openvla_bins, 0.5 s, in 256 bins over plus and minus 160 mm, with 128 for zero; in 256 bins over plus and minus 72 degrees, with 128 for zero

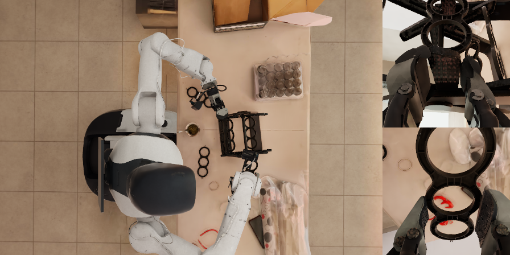R 254 218 1650, 18 0 98, 96 23 -18, 53. L 147 -52 1794, 35 93 6, -24 3 97, 29. Camera 2010, -2 0 -100

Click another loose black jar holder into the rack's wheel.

93 28 122 125 134 105 27 128 129 127 128 128 128 40
